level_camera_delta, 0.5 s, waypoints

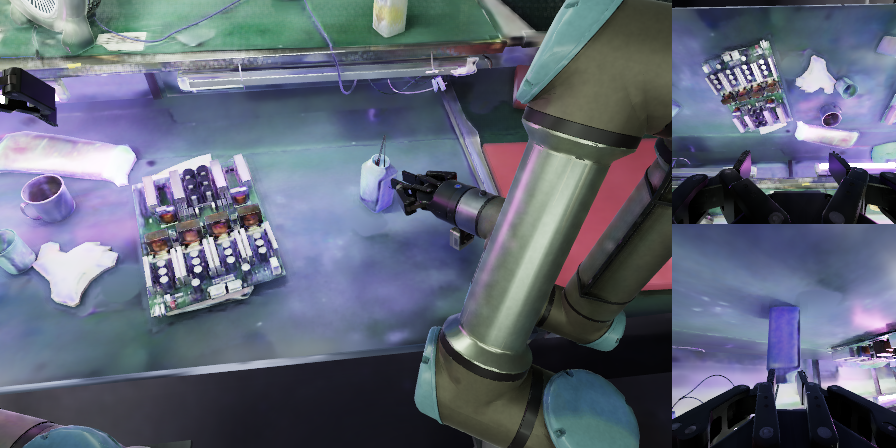R 132 686 626, -58 38 72, -79 -3 -62, 28. L -392 377 446, -3 87 49, -100 1 -7, 87. Camera 807, 0 80 60, 100 0 0

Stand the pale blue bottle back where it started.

R507514491490499494560 L500500500500500500501
